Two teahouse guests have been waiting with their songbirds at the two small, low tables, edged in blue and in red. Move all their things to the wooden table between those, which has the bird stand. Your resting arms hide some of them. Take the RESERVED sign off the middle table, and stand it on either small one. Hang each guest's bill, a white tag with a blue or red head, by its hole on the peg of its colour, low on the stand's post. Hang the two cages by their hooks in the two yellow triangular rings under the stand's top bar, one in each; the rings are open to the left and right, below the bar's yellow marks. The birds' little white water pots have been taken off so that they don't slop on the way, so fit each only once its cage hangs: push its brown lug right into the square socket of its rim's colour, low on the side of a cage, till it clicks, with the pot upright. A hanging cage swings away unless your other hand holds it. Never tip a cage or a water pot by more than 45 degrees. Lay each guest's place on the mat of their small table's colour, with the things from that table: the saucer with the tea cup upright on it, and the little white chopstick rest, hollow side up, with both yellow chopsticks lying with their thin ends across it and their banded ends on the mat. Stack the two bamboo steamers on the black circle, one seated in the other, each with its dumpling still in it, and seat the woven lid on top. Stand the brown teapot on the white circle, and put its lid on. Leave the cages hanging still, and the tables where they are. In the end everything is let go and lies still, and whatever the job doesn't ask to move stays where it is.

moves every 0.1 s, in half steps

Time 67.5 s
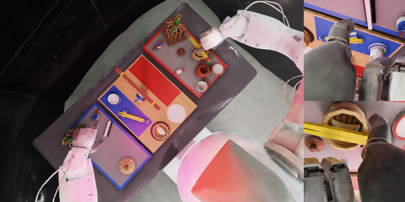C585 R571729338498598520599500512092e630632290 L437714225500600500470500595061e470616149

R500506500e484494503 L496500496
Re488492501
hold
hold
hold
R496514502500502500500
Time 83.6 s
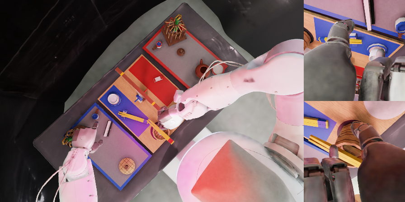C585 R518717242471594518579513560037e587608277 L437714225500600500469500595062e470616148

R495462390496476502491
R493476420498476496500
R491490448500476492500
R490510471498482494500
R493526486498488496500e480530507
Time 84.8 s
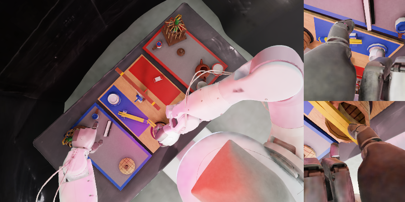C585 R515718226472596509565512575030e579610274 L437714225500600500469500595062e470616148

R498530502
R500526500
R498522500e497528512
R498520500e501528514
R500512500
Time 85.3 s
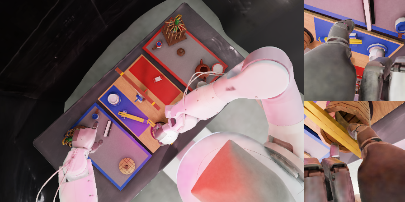C585 R515724226472596509565512575030e577616276 L437714225500600500469500595062e470616148

R500506500
R498502500500500500493
R498502500500500500493
R500502500500500500476
R500500500500500500479e507510510
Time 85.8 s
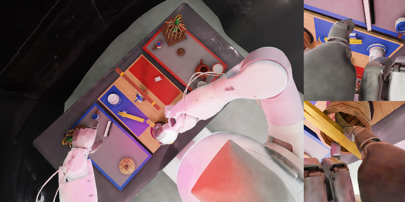C585 R515724227472596509565512575018e577617276 L437714225500600500469500595062e470616148

R500500500500500500485e507510510
R500500500500500500485
R500500500500500500485
hold
R500484504
R500468508
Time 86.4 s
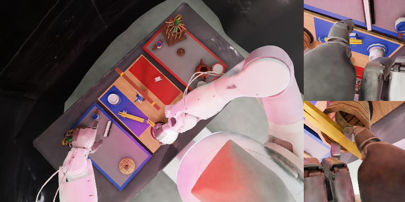C585 R515722227472596509565512575018e579617277 L437714225500600500469500595062e470616148

R501466524502506502490
R506472538502510502490
R510488564502514502490
R511504583502518502490
R510516598502522502490
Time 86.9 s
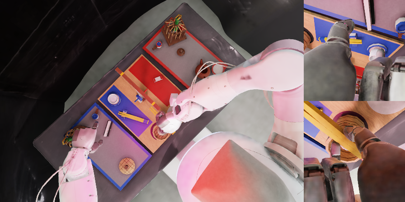C585 R517719243472595515574511567018e588614280 L437714225500600500469500595062e470616148

R509522606502522502490
R507528608502522504490
R505532606502522504490
R501538604502522502490
R498542600504524502490
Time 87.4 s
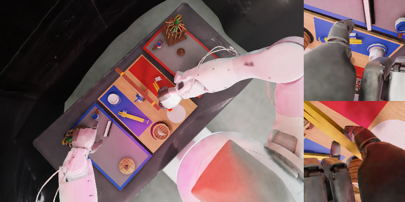C585 R518728272474594523586511550018e595620285 L437714225500600500469500595062e470616148

R497544582502522502490
R494546566502518502490
R494542538502512502490
R497536516500506502490
R498520506
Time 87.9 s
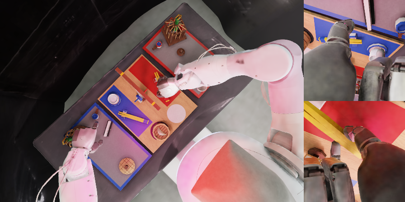C585 R517738284476593528591512540018e593628287 L437714225500600500469500595062e470616148

R500506500
hold
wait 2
R500512498
R502526498498502502490
R502526500
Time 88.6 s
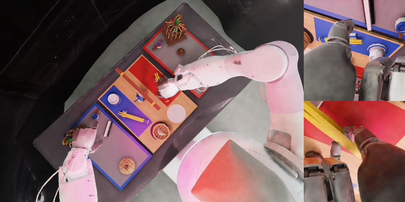C585 R517742284475593527591513539018e592631288 L437714225500600500469500595062e470616148

R500522500
R498510500
R500502500
R500498500500500500514
R500498500500500500505
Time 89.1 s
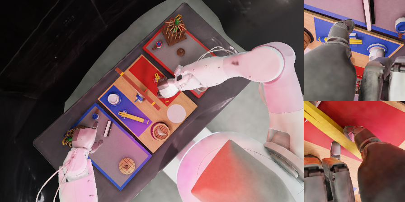C585 R517744284475593527591513539019e592633288 L437714225500600500469500595062e470616148

R500498500500500500513
R500496500500500500508
R500496502500500500505
hold
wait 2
R506480502500502500500
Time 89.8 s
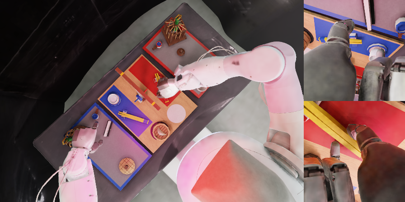C585 R517742284475593527591513539027e593631288 L437714225500600500469500595062e470616148

R510462501498504500500
R529450508496514500500
R547442515494522498500
R570442528490530497505
R586446535488536497505
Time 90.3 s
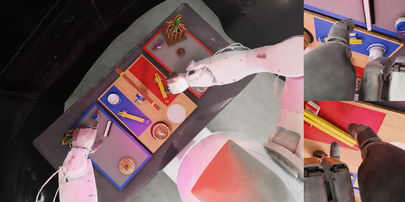C585 R530729288482595525597514520030e609621288 L437714225500600500469500595062e470616148

R597456538486540497515
R599464540486540499514
R601474540488538499520
R603480540486538497514
R605488540486538497520
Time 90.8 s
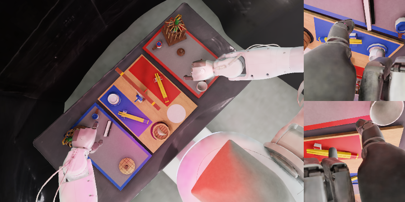C585 R558722298493598517598510482058e637616283 L437714225500600500469500595062e470616148

R605496542488538499514
R603504540486538499520
R601510540486540497515
R599520540486540497514e489462487
R599528540488540497508e476470498
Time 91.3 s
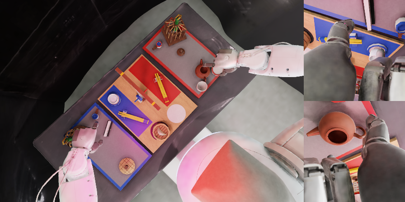C585 R586725309499600505585504447086e648613276 L437714225500600500469500595062e470616148

R584540533490534497500
R566544526490528497500
R539542512492518499500e475512522
R518538505496508498500e460508527
R508522503
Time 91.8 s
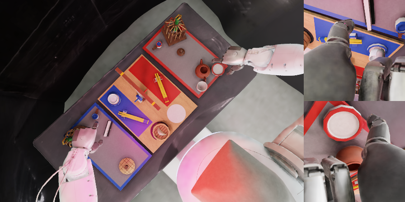C585 R598735314501600499574498433087e644615280 L437714225500600500469500595062e470616148

R502506500
hold
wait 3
R500514500
R500530500
R500532498e483520517
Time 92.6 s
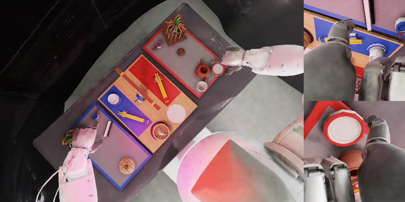C585 R598739314501600499574498432087e644618281 L437714225500600500469500595062e470616148

R502528498e479516515
R502524500
R502522498
R502512498
R500504500
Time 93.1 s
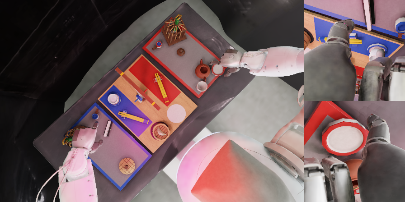C585 R598744313501600499574498432087e642622283 L437714225500600500469500595062e470616148

R498502502500502502484
R500500500500502500484
R500500500500500500479
R500500500500500500487
R500500500500500500494
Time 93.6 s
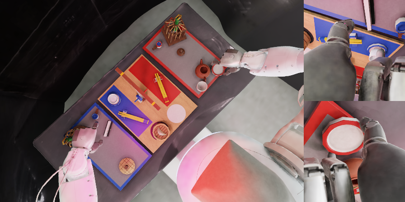C585 R598744313501600499573498432068e642622283 L437714225500600500469500595062e470616148

R500500500500500500494
R502500500500500500495
R502500500500500500505
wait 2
R502500500500500498514
R502500500500500498512
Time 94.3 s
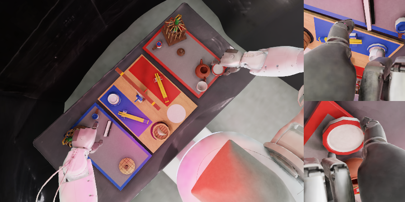C585 R598743313501600499573498432071e642622283 L437714225500600500469500595062e470616148

R502500500500500500505
hold
hold
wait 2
R500498500
hold
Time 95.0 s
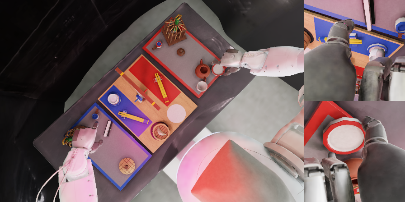C585 R598743313501600499573498432073e642622283 L437714225500600500469500595062e470616148

hold
hold
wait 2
R498500500500500500484
R500500500500500500484
R500500500500500500495
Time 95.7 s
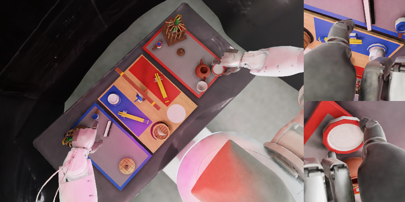C585 R598743313501600499573499432066e642622283 L437714225500600500469500595062e470616148

hold
hold
hold
R500502500500500500506
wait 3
R502500500500502498527
R502500500500502498527
R502500500500500500515
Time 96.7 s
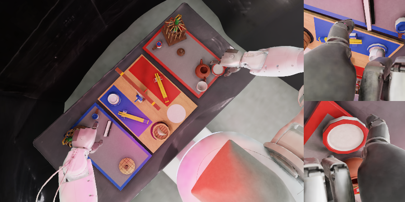C585 R598743313501600499573498432086e642621283 L437714225500600500469500595062e470616148

hold
hold
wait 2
R500484500
R500466500
R498458502
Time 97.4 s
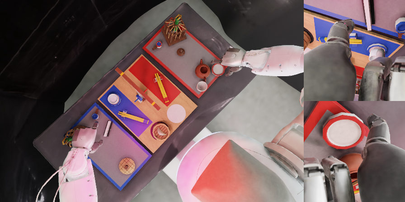C585 R598739313501600499573498432088e641618282 L437714225500600500469500595062e470616148

R498458502e467454492
R498476502e470470498
R500494500
hold
hold
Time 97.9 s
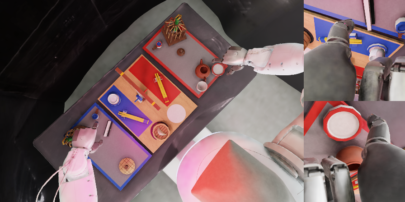C585 R598734313501600499573498432088e637612281 L437714225500600500469500595062e470616148

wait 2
R500482500500504500500
R500462500500506500500
R500462500500516504500e469458488
R502470500498526506500e463464490
R504486498496540506500
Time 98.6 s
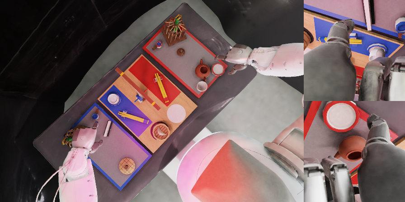C585 R598727313498600498564499423088e633605279 L437714225500600500469500595062e470616148

R504496496497552510500
R505504492497562512500e498500500
R503508492497568514500e494504504
R503510492495566512500
R503510492495564514500
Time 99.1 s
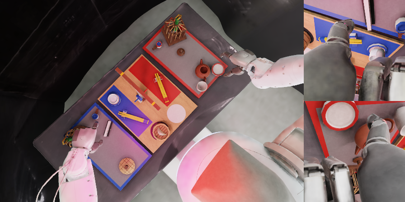C585 R600728312485599500505501400088e636606279 L437714225500600500469500595062e470616148

R502516494497552512500
R500522494497540508500e497526516
R498530496498524506500e485530523
R498536498500512502500
R500524498498506500500
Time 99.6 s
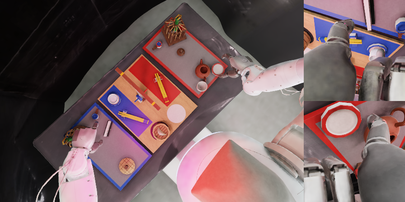C585 R599735311479598503478499402088e637614282 L437714225500600500469500595062e470616148

R500506498
hold
hold
hold
R500516498
R498530498
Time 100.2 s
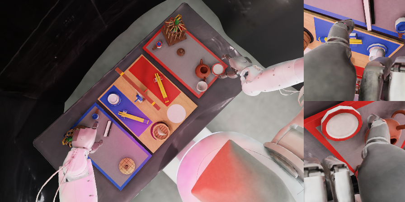C585 R599737310479598503478498402088e637615283 L437714225500600500469500595062e470616148

R498532498
R498528498
R498524498
R498522498
R500514500
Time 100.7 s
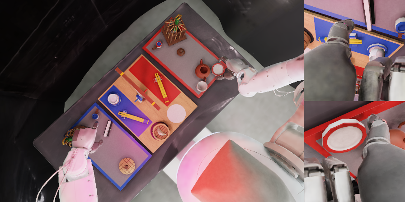C585 R599744310479598503478498402088e636623286 L437714225500600500469500595062e470616148

R500504500
R498500502502500500484
R500500502502500500484
R500500500500500500479e510502497
R500498502500500500487e512502497
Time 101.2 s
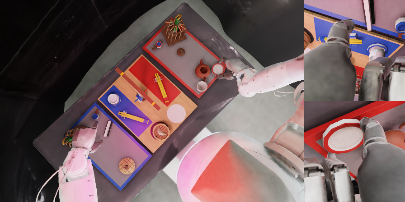C585 R598744310479598503478499402069e637624286 L437714225500600500469500595062e470616148

R500500500500500500494
R500500500500500500494
R500500500500500500495
R500502500500500500505
R502502500500500500514
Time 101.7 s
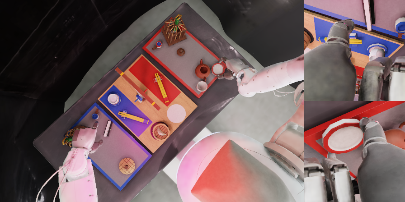C585 R598744310479598503478499402069e637624286 L437714225500600500469500595062e470616148

R502500500500500500512
R500500500500500500505
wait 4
R500498500
hold
hold
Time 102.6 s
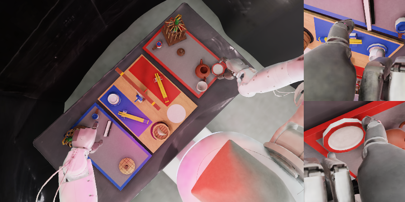C585 R598744310479598503478499402074e637623286 L437714225500600500469500595062e470616148

hold
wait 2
R500500500500500500484
R500500500500500500484
R500500500500500500494
R502502498
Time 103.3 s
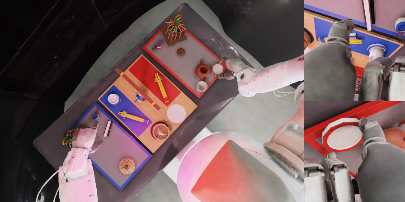C585 R598744310479598504478499402064e637623286 L437714225500600500469500595062e470616148

R504498498
hold
hold
hold
hold
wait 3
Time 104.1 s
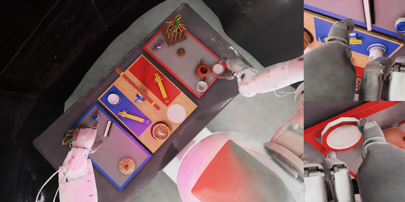C585 R598743310479598504478499402062e637623285 L437714225500600500469500595062e470616148

R500500500498500500525
R500500500498500500525
R500500500500500500512
hold
hold
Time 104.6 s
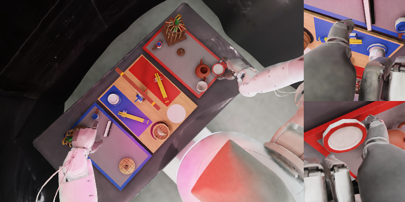C585 R599743310479598503478498402081e638623285 L437714225500600500469500595062e470616148

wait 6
R498502500
R498506502
R500506502
R502506500
R500506500
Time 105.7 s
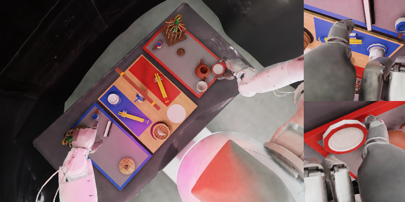C585 R599745310479598503478498402081e637624286 L437714225500600500469500595062e470616148

R500506500
R500504500
R500504500
hold
R502504500
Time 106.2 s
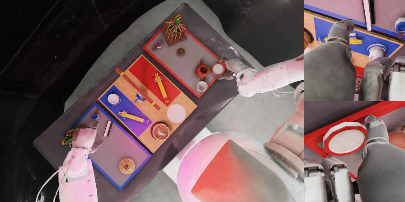C585 R599746310479598503478498402081e637625286 L437714225500600500469500595062e470616148

R500504500
R500500500
R500500500
hold
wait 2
R500500496500500500494
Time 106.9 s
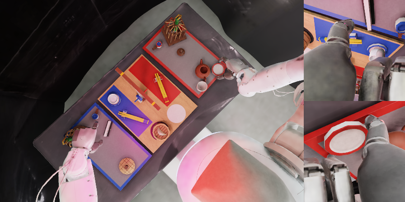C585 R599746310479598503478498402082e638625286 L437714225500600500469500595062e470616148

R498498496500500500494
R498498498500500500491
R500498500500500500494
R500500502500500500490
R500500502500500500493
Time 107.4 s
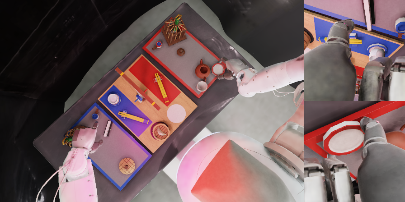C585 R599745310479598503478498402069e637624286 L437714225500600500469500595062e470616148

hold
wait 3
R498478500500500500495
R498456500500500500505
R486434501
R478424499
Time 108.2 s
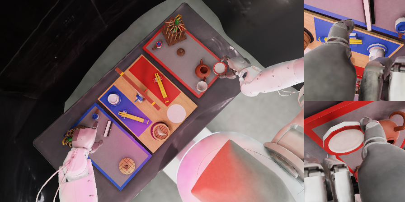C585 R597735310479598502478498402069e636615283 L437714225500600500469500595062e470616148

R460436501502494500500
R448452499502490500500e457454489
R420468497500482500500e438470500
R395478495500474500500
R385492491500470500500
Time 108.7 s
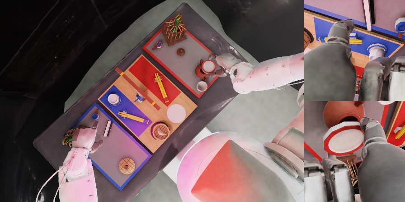C585 R576725309479598499494498400069e625607281 L437714225500600500469500595062e470616148

R381500493500468500500
R377504494500468500500e415510511
R377508496500470500500e406512508
R375512496500470498500
R376514498500470498500
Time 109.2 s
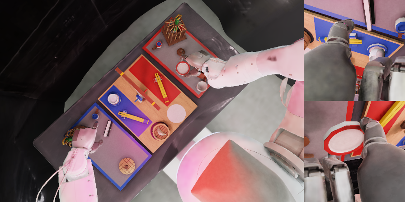C585 R543727308480598493522498403069e605612284 L437714225500600500469500595062e470616148

R378516502500472500500
R378518504500474500500
R376520506500476500500
R374522508500476500500
R382528507500478500500
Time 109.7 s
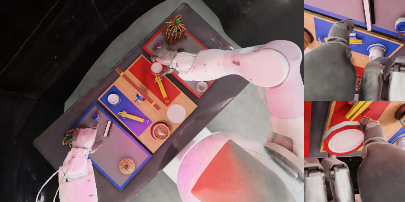C585 R510731311482598489544498410069e586624283 L437714225500600500469500595062e470616148

R388534509500482500500
R418536505500488500500
R446538501500492500500
R474540502
R492540497
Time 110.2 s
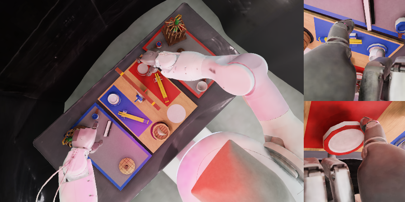C585 R494740312483598488551499414069e575639280 L437714225500600500469500595062e470616148

R498530498
R498522498
R498512500
R500504498
R500498500500498500514
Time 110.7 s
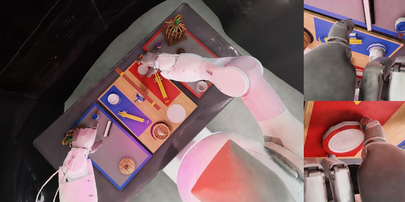C585 R494745312483598488551498414069e574643279 L437714225500600500469500595062e470616148

R498498500500498500505
R500498500500500500511
R500498500500500500511
R500500500500500500506
hold
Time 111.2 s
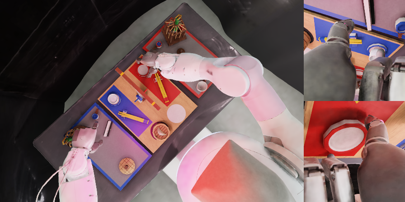C585 R494745312483598487552498415081e574642279 L437714225500600500469500595062e470616148

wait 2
R504482500
R510464499500498500500
R530454496504494500500
R547456487504490498500
R575460481506484496500
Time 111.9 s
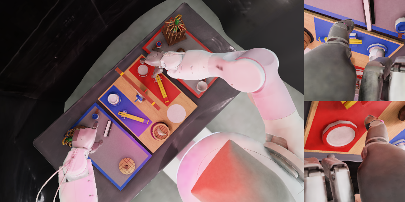C585 R503736309486598488557498418081e580630281 L437714225500600500469500595062e470616148

R598464472508480496500
R610468467508480496496
R614472465508480496500
R616474463506480496495
R616472463506480496500
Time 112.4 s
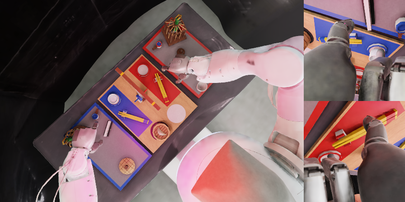C585 R530729300492599492571500429078e593613282 L437714225500600500469500595062e470616148

R616472463508480496495
R616474463508480496500
R612476465506480496500e549454481
R608478465506478496500e547460479
R584492473506482496500
